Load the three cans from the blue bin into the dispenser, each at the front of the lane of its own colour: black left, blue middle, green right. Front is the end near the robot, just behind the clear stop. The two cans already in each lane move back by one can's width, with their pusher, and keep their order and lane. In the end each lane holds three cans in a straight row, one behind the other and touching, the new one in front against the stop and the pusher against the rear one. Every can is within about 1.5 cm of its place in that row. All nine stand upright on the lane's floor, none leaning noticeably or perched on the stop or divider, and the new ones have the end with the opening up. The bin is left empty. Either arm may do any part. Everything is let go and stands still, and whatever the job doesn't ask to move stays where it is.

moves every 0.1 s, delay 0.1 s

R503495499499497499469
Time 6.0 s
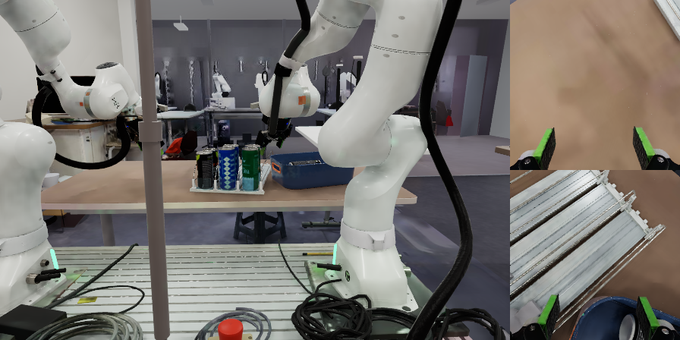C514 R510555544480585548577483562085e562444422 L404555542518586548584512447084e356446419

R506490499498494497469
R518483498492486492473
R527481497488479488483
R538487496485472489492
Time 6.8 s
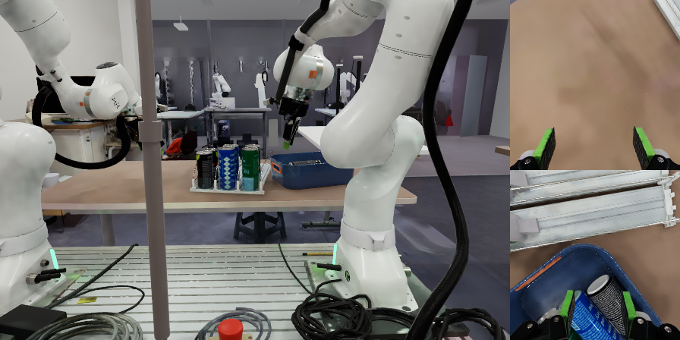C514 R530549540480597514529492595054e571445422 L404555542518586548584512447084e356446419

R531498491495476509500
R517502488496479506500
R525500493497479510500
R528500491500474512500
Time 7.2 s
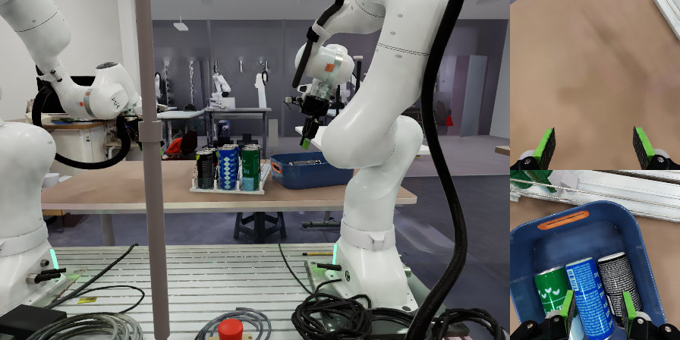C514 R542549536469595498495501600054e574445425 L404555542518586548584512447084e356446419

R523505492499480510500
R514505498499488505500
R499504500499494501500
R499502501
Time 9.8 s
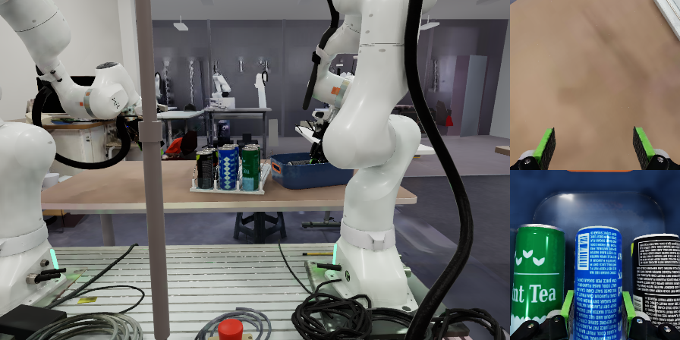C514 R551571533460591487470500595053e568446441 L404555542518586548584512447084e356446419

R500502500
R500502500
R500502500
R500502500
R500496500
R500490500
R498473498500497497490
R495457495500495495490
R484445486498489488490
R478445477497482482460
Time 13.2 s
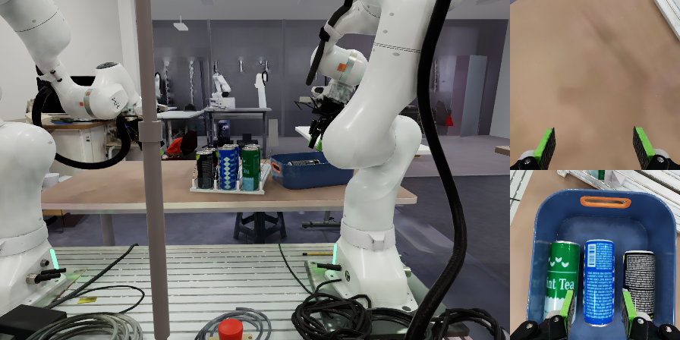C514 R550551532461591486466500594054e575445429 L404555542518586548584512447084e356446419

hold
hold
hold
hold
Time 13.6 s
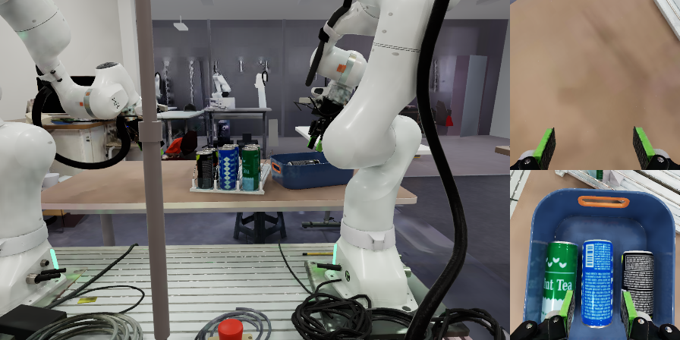C514 R550551532461591486466499594055e574445430 L404555542518586548584512447084e356446419

R500514499
R500529499
R499535501
R499528502
R499517502
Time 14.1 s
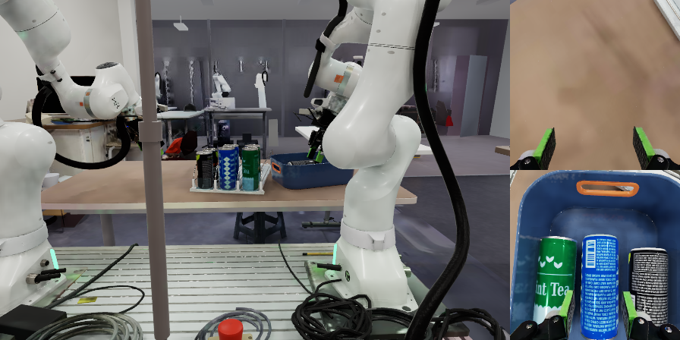C514 R550561532461591486466500594055e572445435 L404555542518586548584512447084e356446419

R501516501
R500516501
R499515501
R499512501
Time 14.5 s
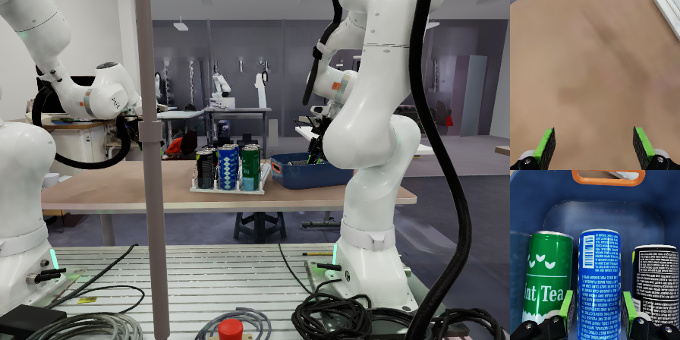C514 R550568532461591486466500594055e570446438 L404555542518586548584512447084e356446419

R500510501
R500508500
R501507499
R501505499500500500460
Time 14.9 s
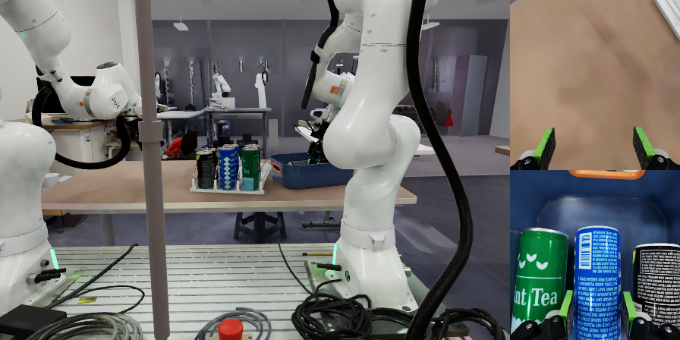C514 R550571532461591486466499594055e568446441 L404555542518586548584512447084e356446419

R501504499500500500460
R500503499500500500460
R500503499500500500460
R500503499500500500460
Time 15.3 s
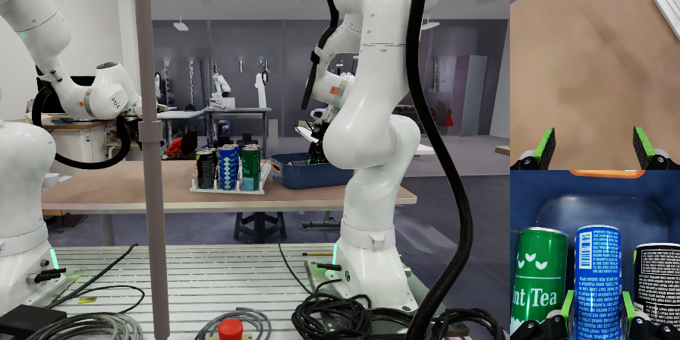C514 R550571532460591486466499594053e568446440 L404555542518586548584512447084e356446419

R500503499
R500503499
R500503499
R500503499
R500503499
R500497499
R500491499
R498474497499497497490
R495459496499495495490
R486447489499489488490
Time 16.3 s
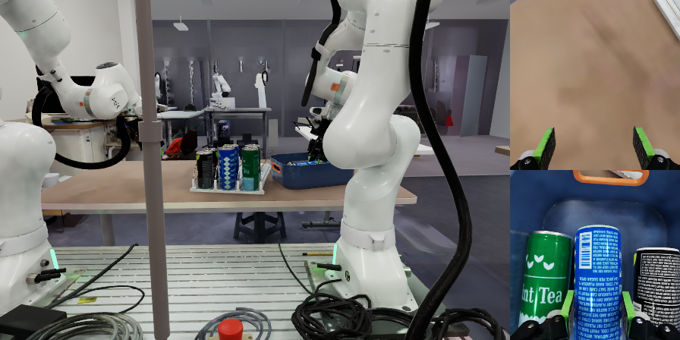C514 R549565532463592485463500593053e570445437 L404555542518586548584512447084e356446419

R480445481499483483490
R469451471499477476490
R464457467500474473490
R461469463505476472490
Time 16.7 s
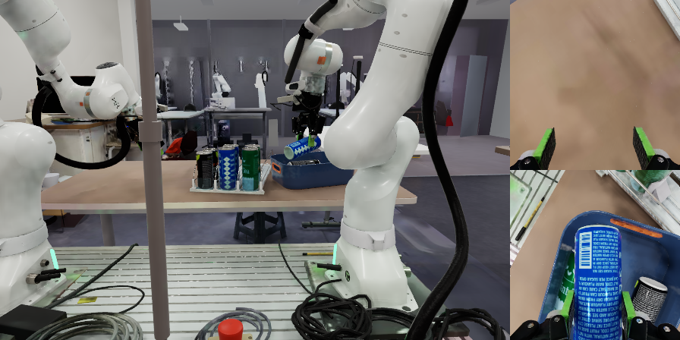C514 R539544522495597478439514578053e574445426 L404555542518586548584512447084e356446419

R459472462509478473490
R459478459514480476490
R457481459517481477490
R454489461522482480490
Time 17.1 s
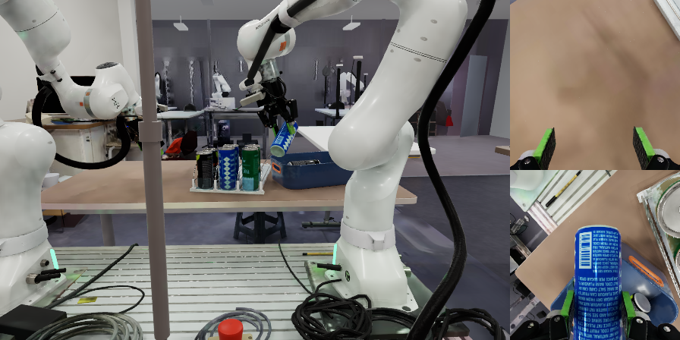C514 R520534505536593498425531558053e572445419 L404555542518586548584512447084e356446419

R453492463524482482490
R447500468529481488490
R445506473533480493490
R444516482534478500490
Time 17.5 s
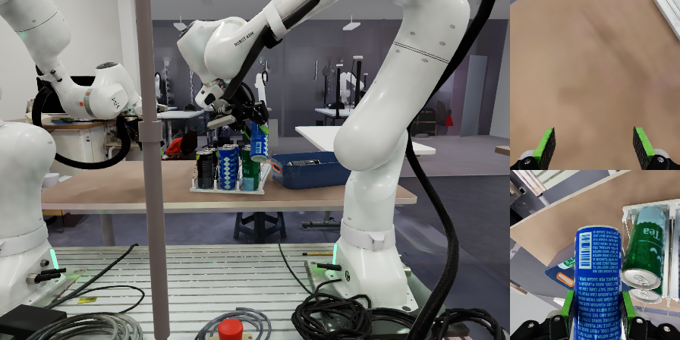C514 R498533490549575544416528547053e569445415 L404555542518586548584512447084e356446419

R447522489533478504490
R456522499526480507490
R462522501521482507490
R476513504513488506490
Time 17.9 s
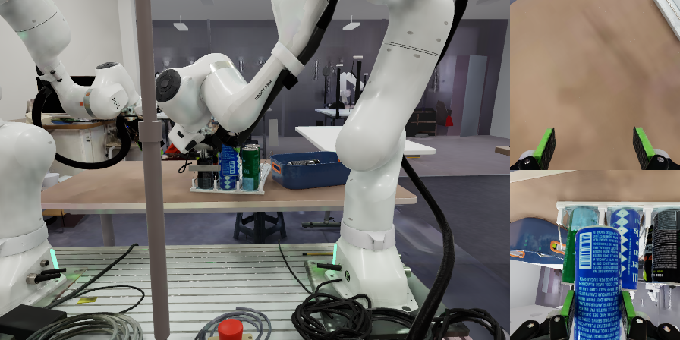C514 R477542485525549583404506526053e561445415 L404555542518586548584512447084e356446419

R485508503508492504490
R493500503503497502490
R497497501
R499497501
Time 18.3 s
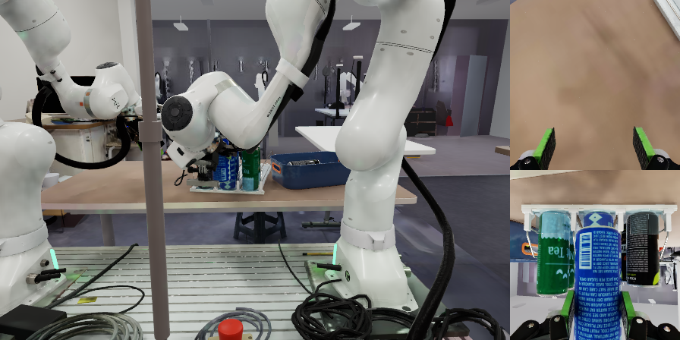C514 R472546485514542589401500516053e557445416 L404555542518586548584512447084e356446419

R499497501
R499497501
R499497501
R499497501
R499497500
R499498500
hold
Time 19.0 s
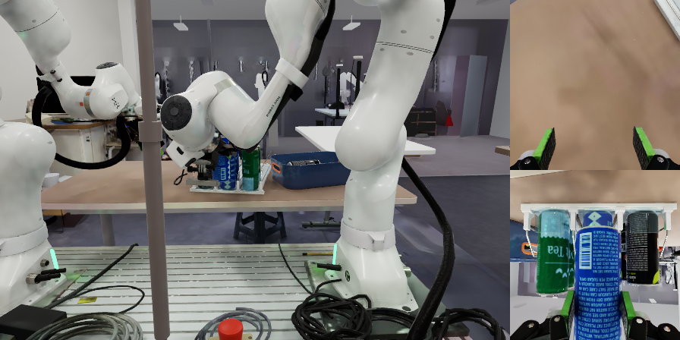C514 R472546485515542590401500516053e557445416 L404555542518586548584512447084e356446419

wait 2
R503501510
R506502520
R507503530
R506502532
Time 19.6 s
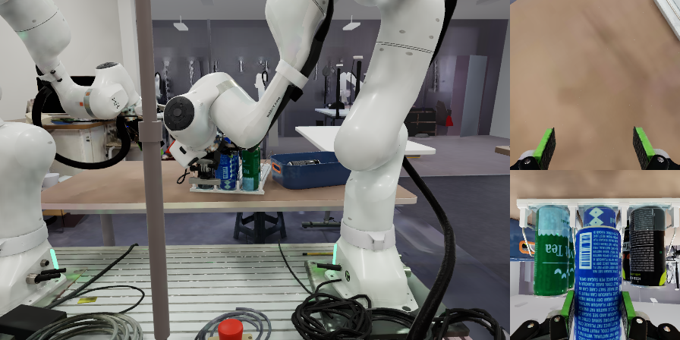C514 R474546491515542590401500517053e557445417 L404555542518586548584512447084e356446419

R506500534
R507500537
R505500531
R503500524
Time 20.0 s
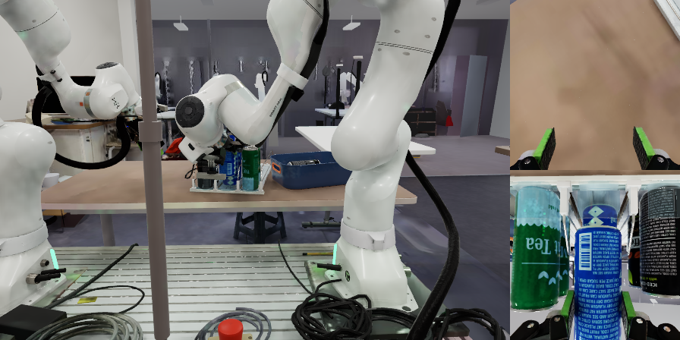C514 R476546504515542590401499517053e557445419 L404555542518586548584512447084e356446419

R501500514
R501501509
R501506503
R501510502
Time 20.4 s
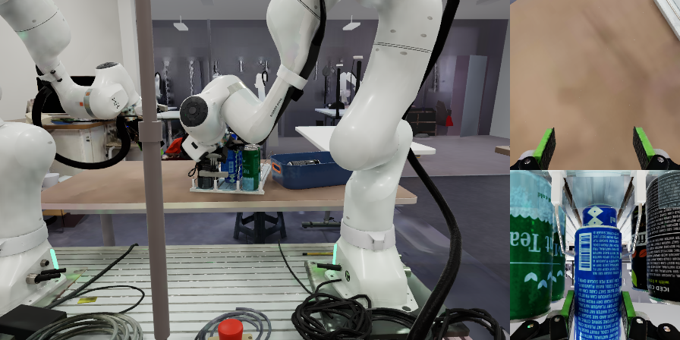C514 R476546509515542590401500516053e555445420 L404555542518586548584512447084e356446419

R500516498
R500519495
R499519492
R499517492
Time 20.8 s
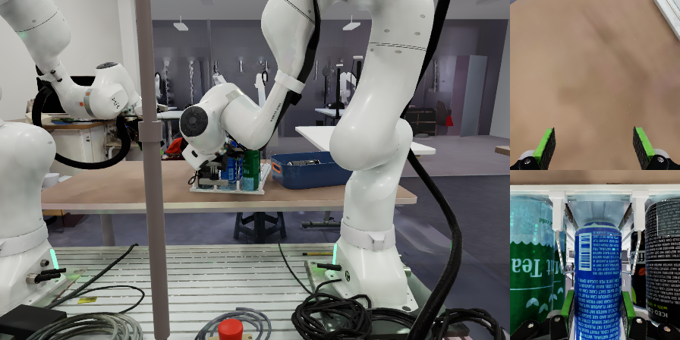C514 R476553507515542590401500516053e552445423 L404555542518586548584512447084e356446419

R499512494
R499509496
R499504499
R499502499
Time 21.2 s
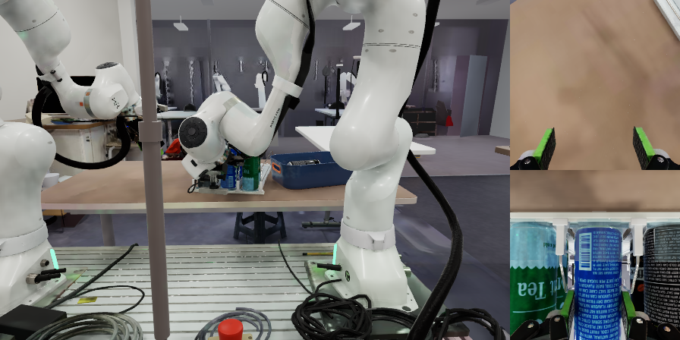C514 R476557505515542590401500516053e549445426 L404555542518586548584512447084e356446419

hold
hold
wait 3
R500501499500500500514
R500501499500500500508
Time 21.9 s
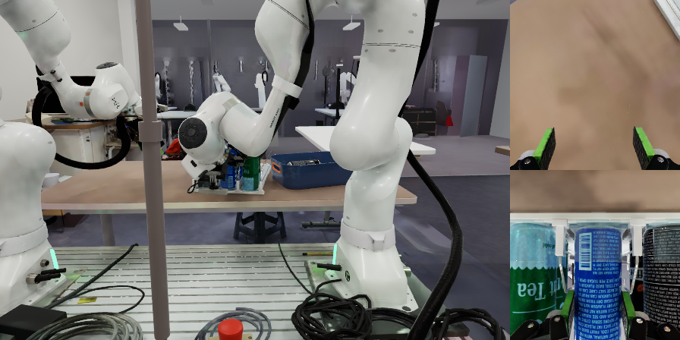C514 R476557505515541590401500516053e548445426 L404555542518586548584512447084e356446419

R499498494500500500508
R499495490
R498485478499500500500
R498477469498501500500
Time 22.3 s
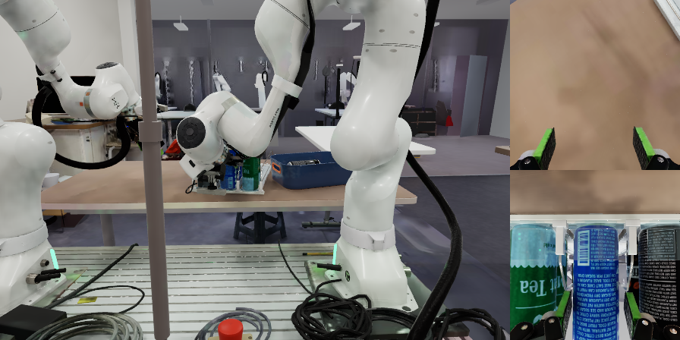C514 R475556502514542590401499516060e551445423 L404555542518586548584512447084e356446419

R510459475486508507500
R521448487474515513500
R530448510466518518500
R538466519465520518500
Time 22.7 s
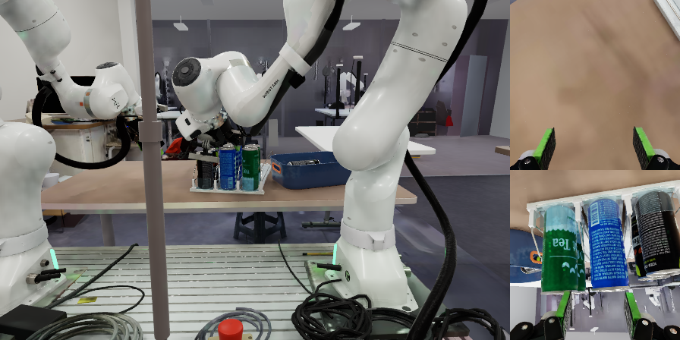C514 R480538495519565574406491532060e568446411 L404555542518586548584512447084e356446419

R543492534467519518500
R545497542472516520500
R548509542477514520500
R546515541481513520500
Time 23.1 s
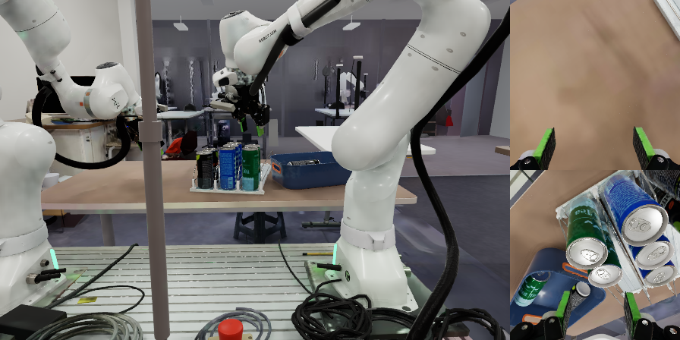C514 R499533509511594533423487562060e581447411 L404555542518586548584512447084e356446419

R544519540485512521500
R544520540488512521500
R548520538492514522500
R548519537494515522500
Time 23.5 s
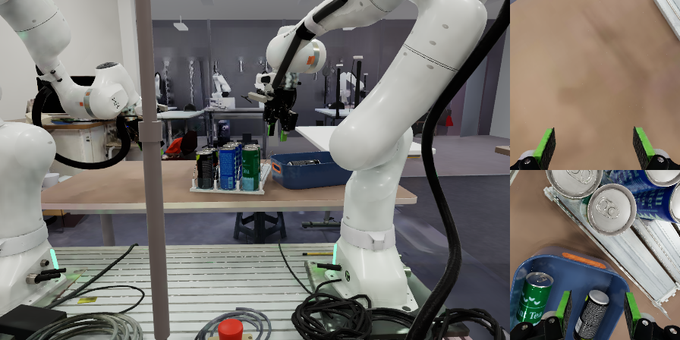C514 R519541526485598512443482580060e585448416 L404555542518586548584512447084e356446419

R550519535498515522500
R550519533500516520500
R541517527503514516500
R533514522504512512500
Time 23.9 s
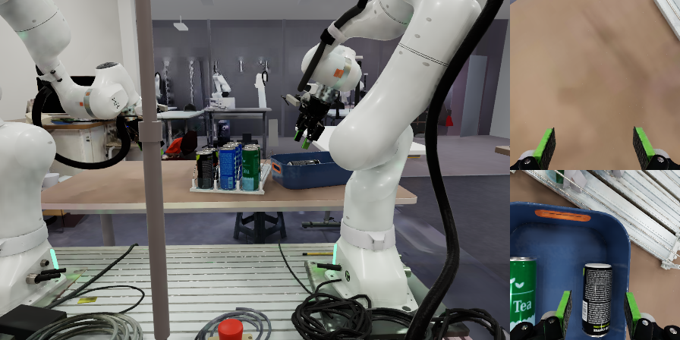C514 R541549541460590516471471591060e589449421 L404555542518586548584512447084e356446419

R519509515503508507500
R513506509502505504500
R503502504
R501501502
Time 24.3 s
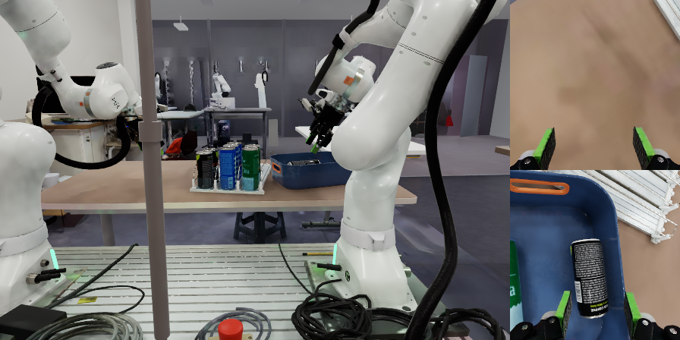C514 R549552546454586524484466593060e591449423 L404555542518586548584512447084e356446419

hold
hold
hold
hold
hold
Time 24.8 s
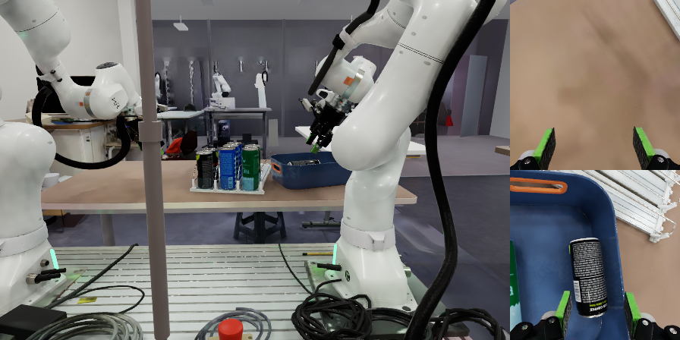C514 R549552546454586524484466593061e591449423 L404555542518586548584512447084e356446419

hold
R500509501
R499519502
R499525504
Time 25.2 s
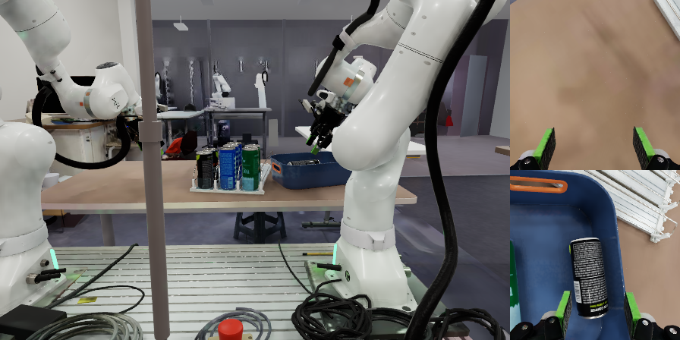C514 R549555546454585524484465593061e591449424 L404555542518586548584512447084e356446419

R498523505
R499518504
R500517503
R500515502
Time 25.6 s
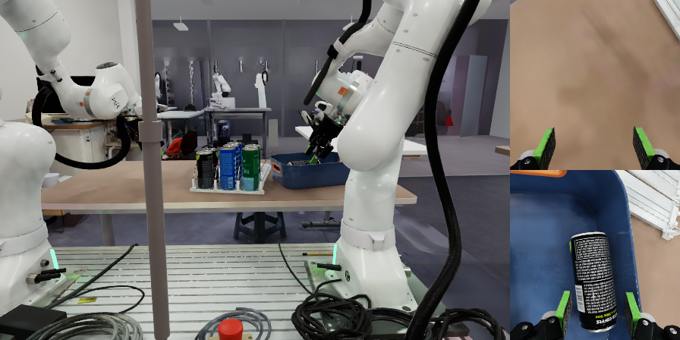C514 R549564548454585524484466593061e589449431 L404555542518586548584512447084e356446419

R500514501
R500512499
R501511498
R501509498
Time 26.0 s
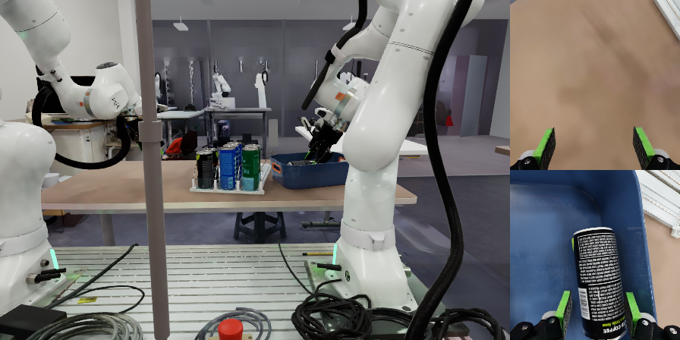C514 R549569548454585524484465592061e588449436 L404555542518586548584512447084e356446419

R501509497
R500506499500500500460
R500504500500500500460
R500501500500500500460
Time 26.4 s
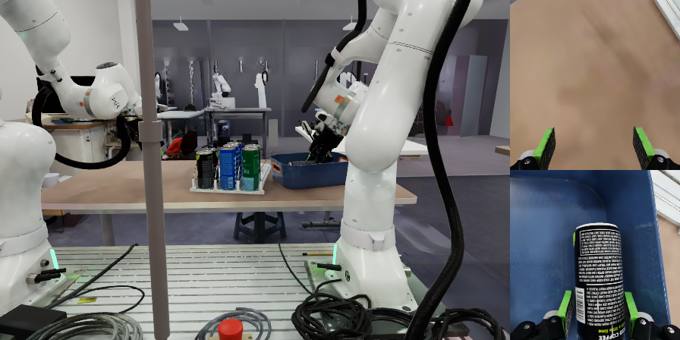C514 R549572547454585524485465592055e588449437 L404555542518586548584512447084e356446419

R500501500500500500460
R500501500500500500460
R500501500500500500460
hold
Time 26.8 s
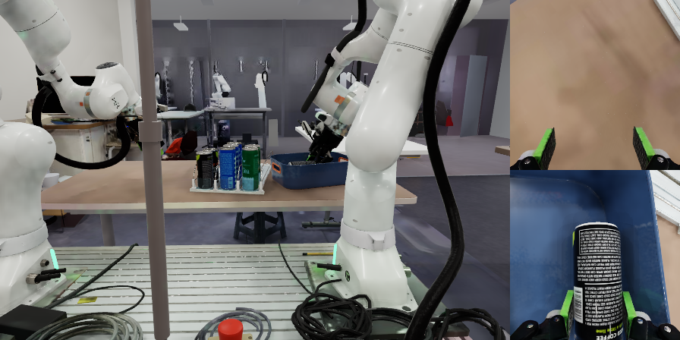C514 R549572547454585525485465592053e588449437 L404555542518586548584512447084e356446419

hold
R500495498
R500489497
R497472493497498501490
R493459490496496503490
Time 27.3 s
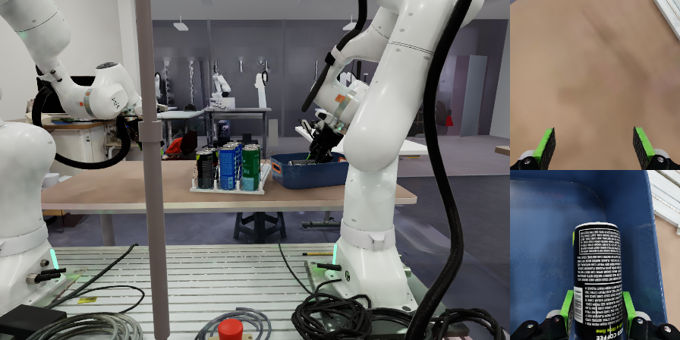C514 R549569546454585524484466593053e589449434 L404555542518586548584512447084e356446419

R484447483492491505490
R474444477489488506490
R463448472487484504490
R459454471488483502490
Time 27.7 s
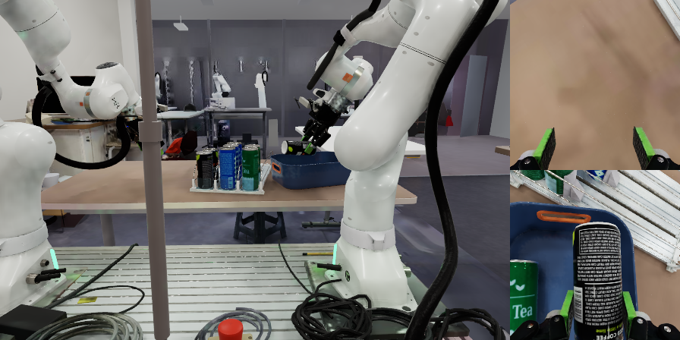C514 R540549538445583506472475593053e593450425 L404555542518586548584512447084e356446419

R453464466489483498490
R453466466492484494490
R452472462497483486490
R453477461500483480490
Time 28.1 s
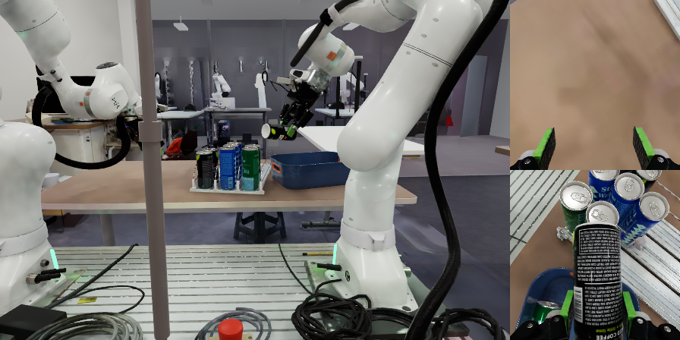C514 R520534524452585481448489585053e590449426 L404555542518586548584512447084e356446419

R452484460506484474490
R452487460509484472490
R451493461516484471490
R452497464520483470490
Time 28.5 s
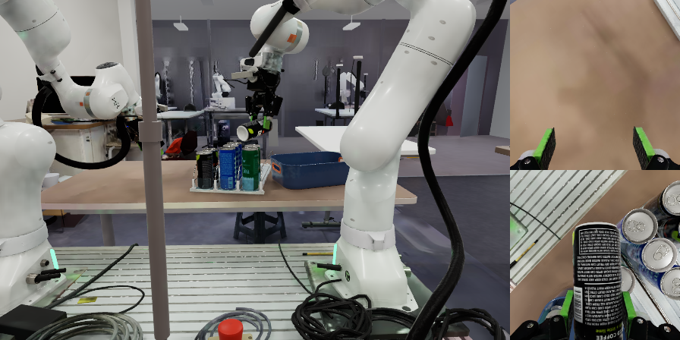C514 R498529506491598483427505568053e581446426 L404555542518586548584512447084e356446419

R451505470527483473490
R451509473531483477490
R456514482536483483490
R459517486538483487490
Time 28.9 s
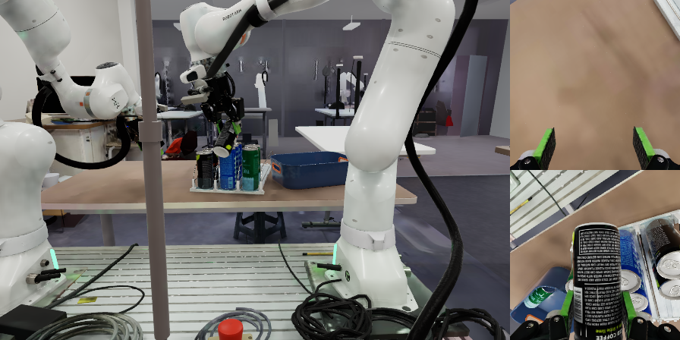C514 R477532492527593526414511549053e565444426 L404555542518586548584512447084e356446419

R461521494538482491490
R462522498537482493490
R468519503532485497490
R474516504527487499490
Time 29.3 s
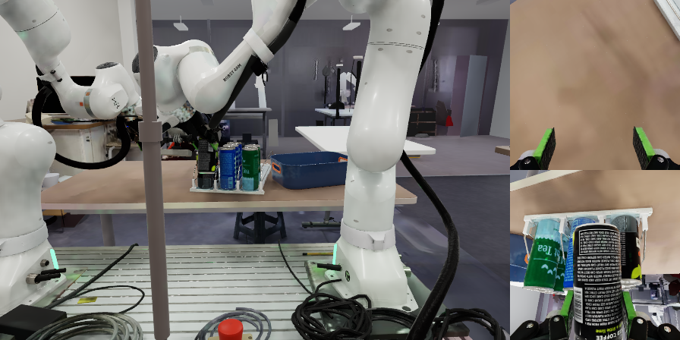C514 R461542488523562575404503528053e551445426 L404555542518586548584512447084e356446419

R484507506518491500490
R490503505512494501490
R496497503506498501490
R498495502
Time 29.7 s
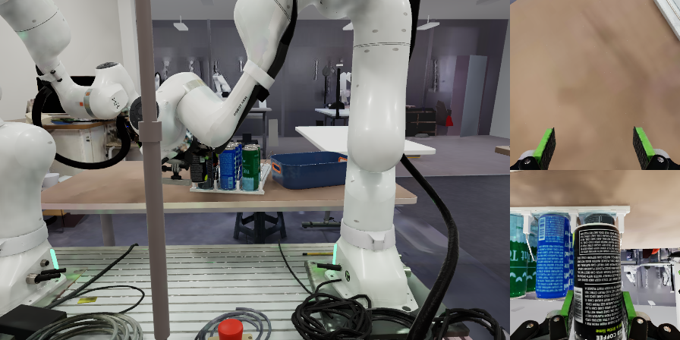C514 R454547490514543589401498516053e542447427 L404555542518586548584512447084e356446419

R500495501
R500495501
R500496501
R500496501
R500496501
R500496501
R500496501
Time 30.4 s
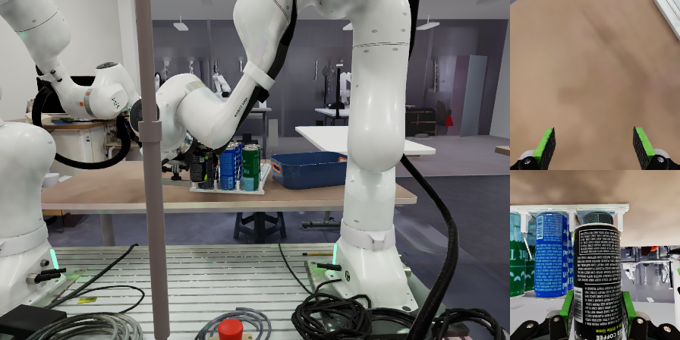C514 R454547490513542590401498516053e541447427 L404555542518586548584512447084e356446419

R499497501
R500498501
hold
hold
